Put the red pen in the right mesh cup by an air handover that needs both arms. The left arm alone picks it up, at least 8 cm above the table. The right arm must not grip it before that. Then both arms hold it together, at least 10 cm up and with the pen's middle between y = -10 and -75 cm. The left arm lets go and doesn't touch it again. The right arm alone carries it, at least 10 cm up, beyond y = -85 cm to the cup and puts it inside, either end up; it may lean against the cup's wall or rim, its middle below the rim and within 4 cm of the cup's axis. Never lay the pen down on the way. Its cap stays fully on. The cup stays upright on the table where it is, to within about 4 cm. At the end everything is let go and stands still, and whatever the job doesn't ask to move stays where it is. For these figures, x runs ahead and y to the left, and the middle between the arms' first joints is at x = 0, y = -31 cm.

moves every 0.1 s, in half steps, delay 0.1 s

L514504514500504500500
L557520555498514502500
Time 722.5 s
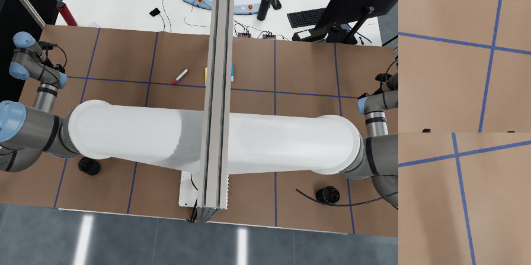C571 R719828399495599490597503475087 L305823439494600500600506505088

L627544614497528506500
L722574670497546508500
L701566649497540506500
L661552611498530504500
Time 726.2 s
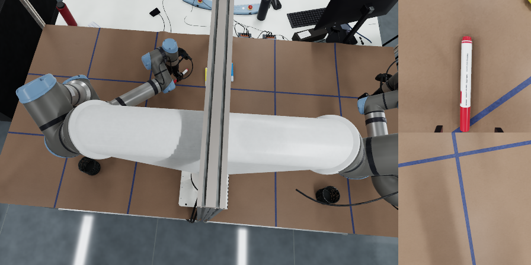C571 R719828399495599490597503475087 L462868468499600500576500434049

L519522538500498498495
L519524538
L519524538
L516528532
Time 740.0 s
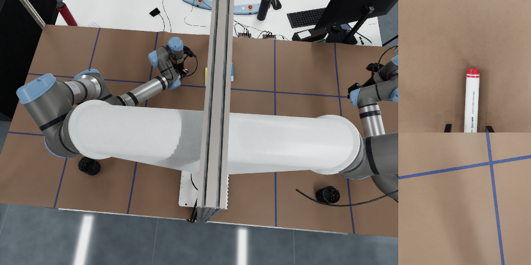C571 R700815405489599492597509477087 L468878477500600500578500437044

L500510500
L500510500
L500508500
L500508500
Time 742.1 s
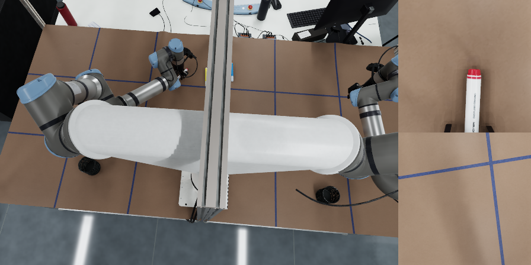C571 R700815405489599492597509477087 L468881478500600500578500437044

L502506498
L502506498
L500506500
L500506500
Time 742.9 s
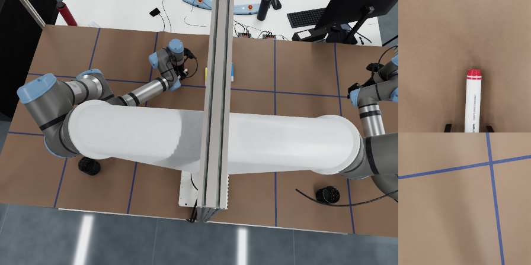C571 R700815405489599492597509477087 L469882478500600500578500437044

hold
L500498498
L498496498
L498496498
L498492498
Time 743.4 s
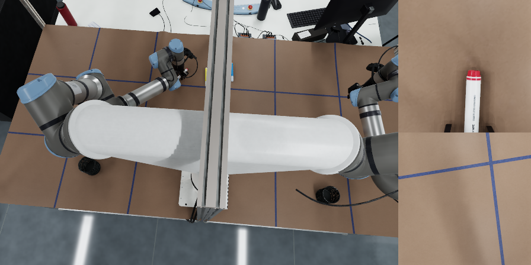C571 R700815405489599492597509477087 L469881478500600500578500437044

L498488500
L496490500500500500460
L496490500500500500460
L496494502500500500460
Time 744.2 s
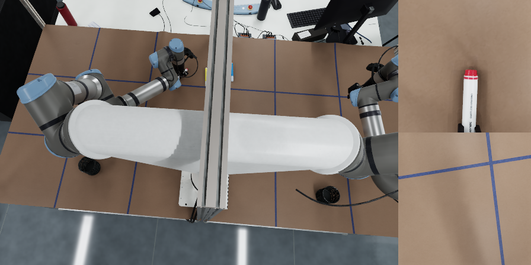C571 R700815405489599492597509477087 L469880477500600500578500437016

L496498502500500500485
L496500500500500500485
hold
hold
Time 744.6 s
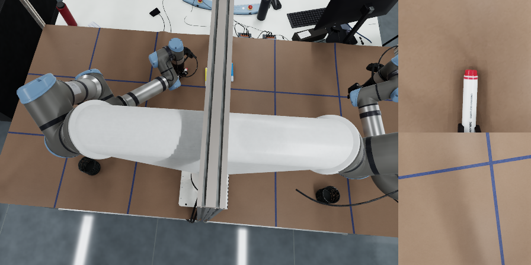C571 R700815405489599492597509477087 L468880478500600500578500437016

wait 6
R490492503 L504488500
R481486506500500502500 L506476499
R450468516503498506500 L519442494
R423450526503496508500 L531414490502502500490
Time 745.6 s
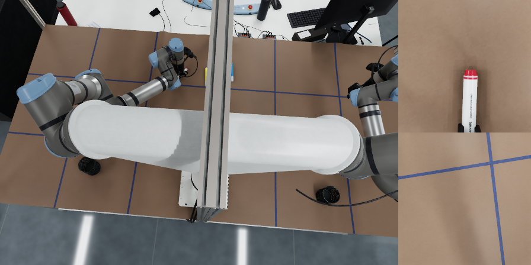C571 R699814406489599492597509477087 L469878477500600500578500437016

R391430535505496509500 L554382483509508493490
R368416542505496509500 L574360475515516488490
R353406546505496511500 L591348471522524481490
R381424535503496508500 L574380477518520484490
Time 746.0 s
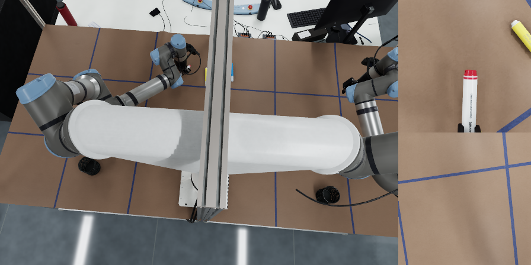C571 R686806410485599494597513479087 L476864475504600503575500434016

R377422535503496510500 L581378474522524481490
R372418538503496510500 L587374471521526477490
R358410543505496509500 L601364466525530475490
R347402547505496511500 L612354460527534471490
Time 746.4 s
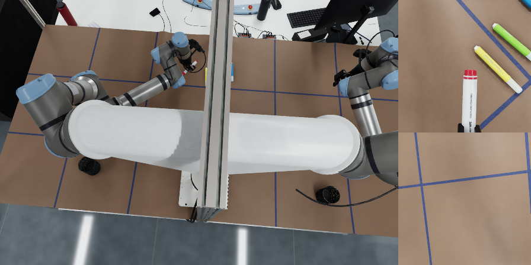C571 R670796415481598495597517481087 L487849472513598512568500427016

R380422537505498507500 L589386467519528475490
R375420535503498508500 L593382467519528474490
R372418538503496510500 L597378466519530472490
R358410541503496510500 L606366463520532469490
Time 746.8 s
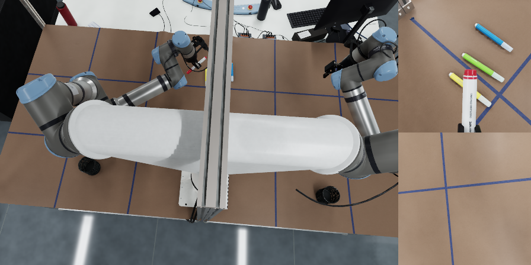C571 R655786420478597497596521482087 L498833469526595518558500419016

R346402545505496511500 L616354460522536465490
R377422535505496507500 L593384467517528474490
R376420537505496509500 L597380466517528472490
R372418538505496509500 L601374466516530470490
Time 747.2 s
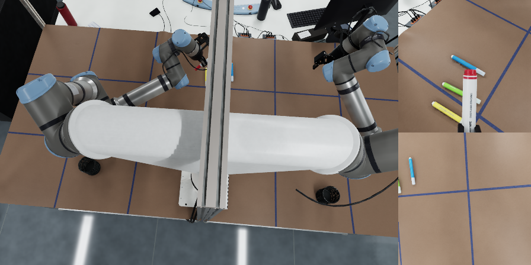C571 R638775425474597498595525484087 L510818464540589521547500412016

R358410543503496510500 L610362462516532466490
R385428534503498508500 L589388471513526472490
R380424537503498508500 L593380469512528470490
R374420538503498508500 L597374466512528468490
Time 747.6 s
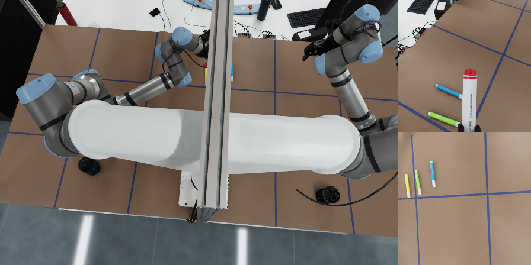C571 R623766430471596500595529486087 L522804460553582521536500407016

R360410541503496510500 L608362463512532464490
R387428534503496508500 L587388471509526471490
R379424535503496510500 L591384469508528469490
R374420538503496510500 L595378468506528467490
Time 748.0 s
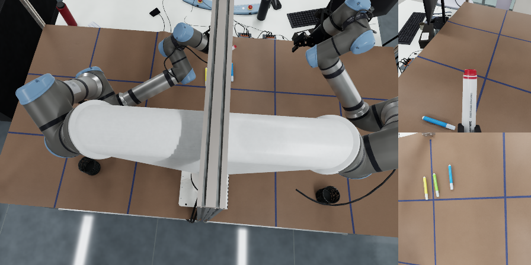C571 R608756434467595500594533488087 L534790456566573517525500403016

R358410543505496509500 L606364463508532463490
R347402547505496509500 L616352460505534461490
R380422537503498508500 L591382469504528469490
R376420537503498508500 L593378467504528467490
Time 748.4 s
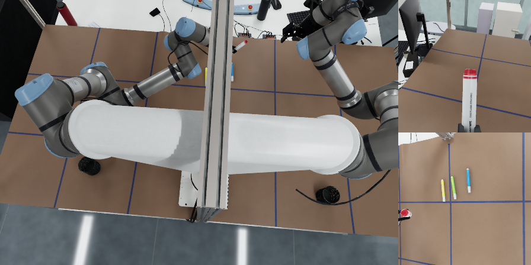C571 R592746439464593502593536490087 L547774452578562509512500401016

R381424535503496510500 L589384469502528468490
R378422537503496510500 L591382467502532464490
R395434531503496510500 L577398472500528466490
R412446525503496508500 L564416476500526470490
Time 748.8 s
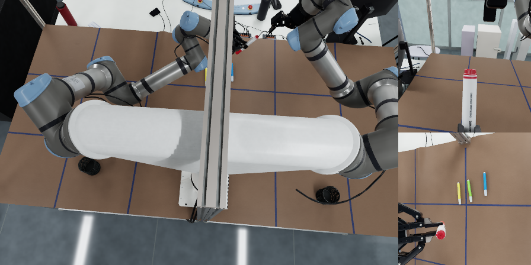C571 R578737444460592502591540492087 L557760448586550500500500400016

R442464517503498506500 L540444485500518480490
R463478511 L525464491501512488490
R480488504 L513480494499506494490
R490494501 L506488497
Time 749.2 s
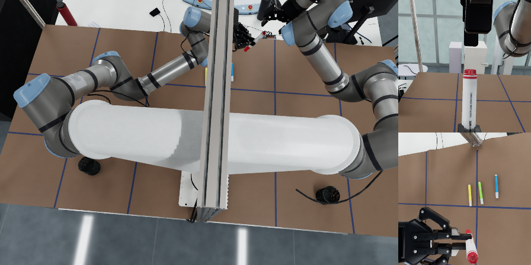C571 R572733446458591503591542493087 L562754446590543493493500400016

R494498501 L504494500
L502496500
hold
hold
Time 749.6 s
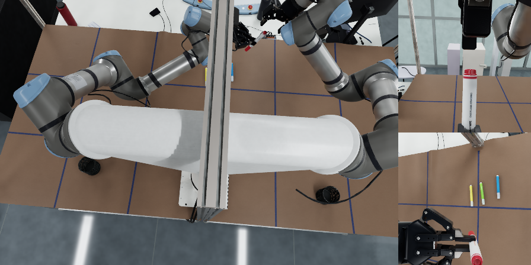C571 R571732446458591503590542493087 L562754446590543493492499400016

hold
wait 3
R496510500500500500460
R492522501500500500460
R488532501500500500460
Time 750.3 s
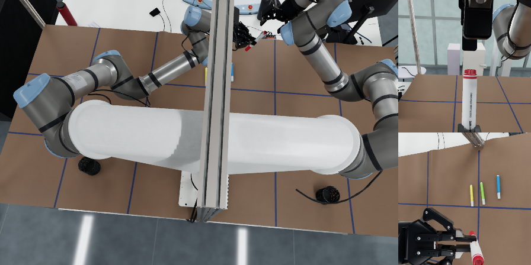C571 R570733446458591503590542493087 L562753446590543493492499400016

R488542501
R486546502500500500470
R484548500500500500486
R488540499
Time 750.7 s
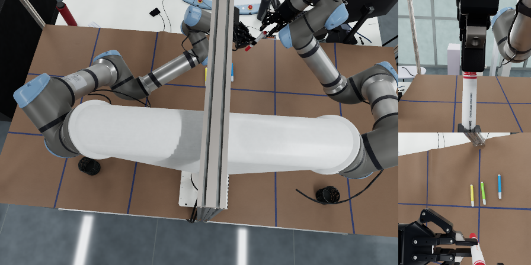C571 R568737446458591503590542493047 L562753446590543493492499400016

R490534499
R492530501
R494522501500500500460
R496516500500500500460
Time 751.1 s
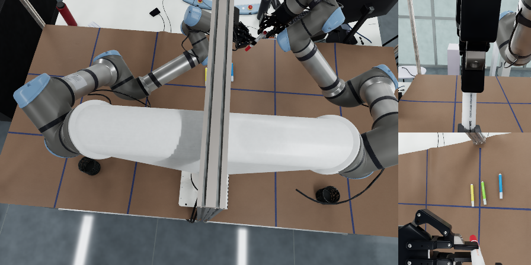C571 R567741446458591503590542493043 L562753446590543493492500400016

R500510500500500500460
R502508500
R502506500500502498470
R502504500500502500483
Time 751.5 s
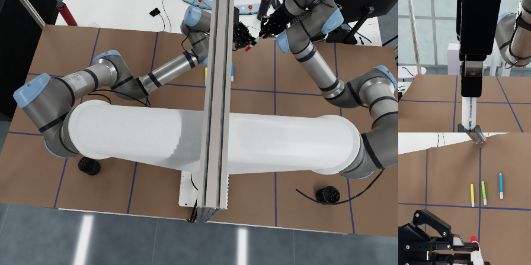C571 R566742446458590503590543494017 L562753446590543493492499400016

R502502500500502498483
R502502500500500500483
hold
hold
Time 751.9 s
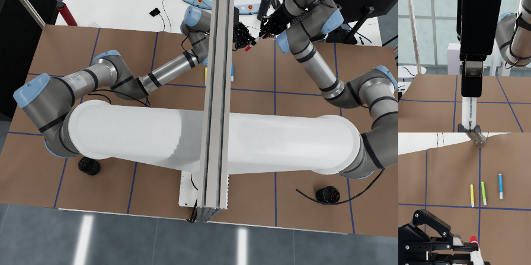C571 R566742446458591503590542493017 L562754446590543493492499400016

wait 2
L500498500502500498540
L500498500502500500540
L500498500502500498540
L500498500500500500540
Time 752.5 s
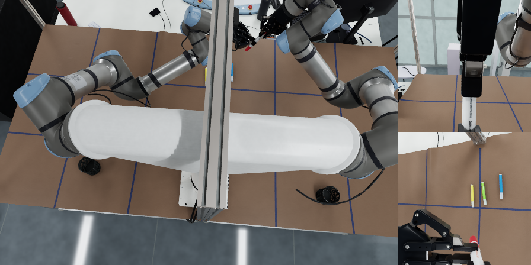C571 R566743446458591503590542493017 L562753446590542493492500400021

R536478498 L466476502500500500540
R568454496 L432454504500500500540
R592436493 L408440507498500500538
R604426493 L395434511498500500532
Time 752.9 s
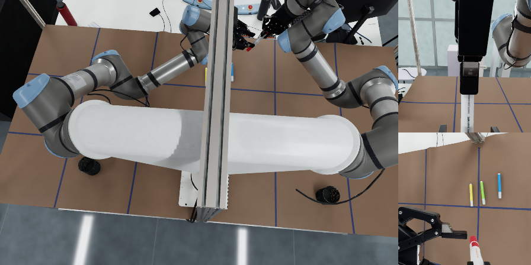C571 R571740446458591503590542493017 L558750446591542493492500400059

R580440494 L416450508498500502529
R554456495 L442466505500500502518
R530472496 L464482504500500502505
R514482498 L480492504
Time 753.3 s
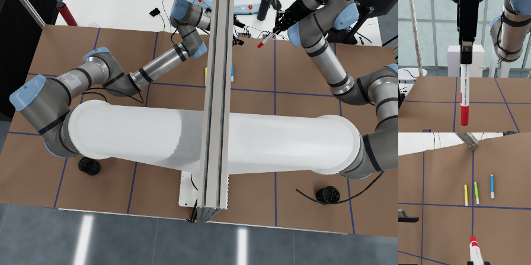C571 R580734445458591503590542493017 L549744447590542493492500400088

R506488499 L488498503
R502492500 L494500503
R500496500 L496502502
hold
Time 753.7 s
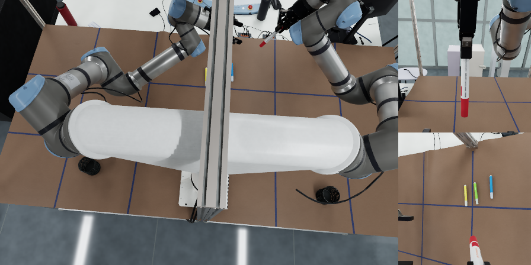C571 R581733445458591503590542493017 L548743447590542493492500400088

hold
hold
hold
hold
R502508500
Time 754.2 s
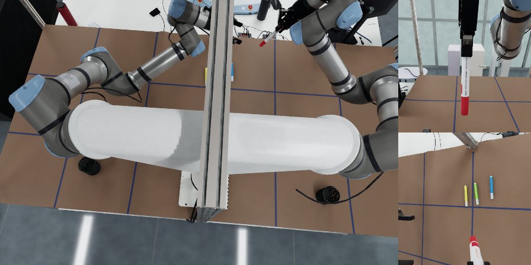C571 R581732445458590504590543493017 L548743447590543493492500400088

R512524497498500498490
R525550493496500497490
R545582488492500497490
R564616480489500495490
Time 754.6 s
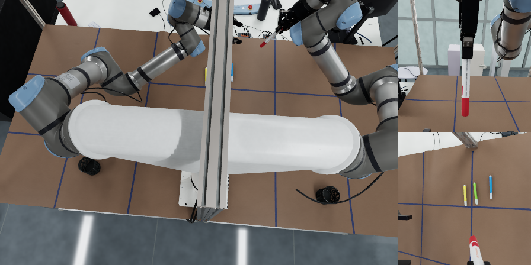C571 R583736445458591503591542493017 L548743447590543493492500400088

R581648468487500494490
R599676452485500492490
R615700434483500490490
R628720412481500490490
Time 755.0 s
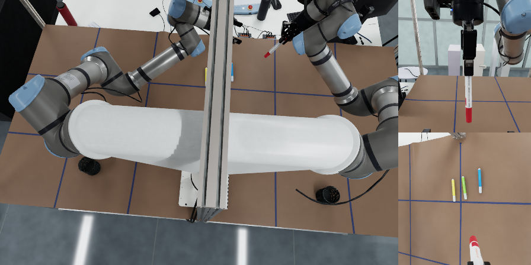C571 R593754441461592498592539491017 L548743448590543493492500400088

R602672425485500492490
R609680406483498492490
R619686385483498490490
R595648402485498492490
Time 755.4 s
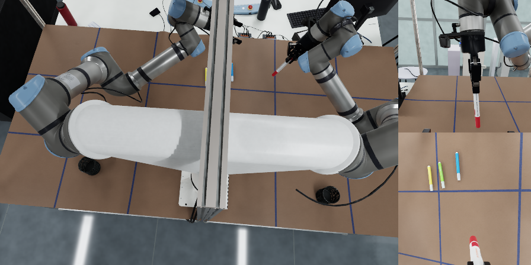C571 R606776431464593491593535489016 L548743447590543493492500400088

R610664376483498490490
R623670348480498488490
R599634373485498490490
R614642343482496488490
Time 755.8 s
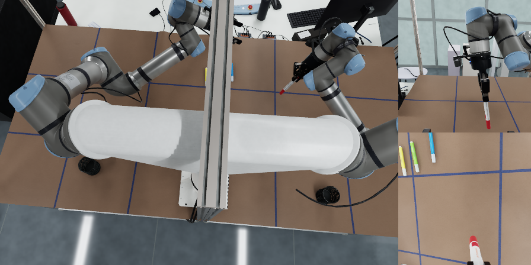C571 R619796416468593484594530487016 L548743447590543493492500400088

R623640316480496486490
R600608349485496490490
R611608319482496488490
R618600298480496486490
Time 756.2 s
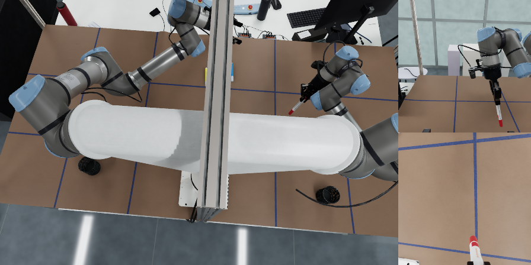C571 R632811397473594477596525487016 L548743447590543493492500400088

R595576335485496490490
R604568312482496488490
R606556296480496486490
R616544274478494485490
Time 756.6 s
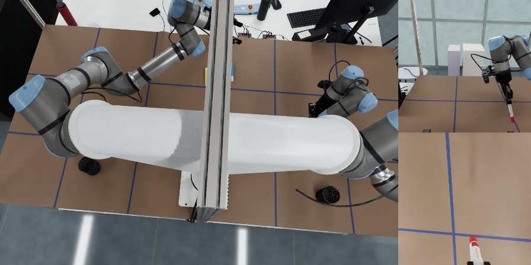C571 R645821375478593470597519487016 L548743447590543493492500400088

R591530318482496486490
R590516312482494486490
R588500314482494486490
R589488306482494486490
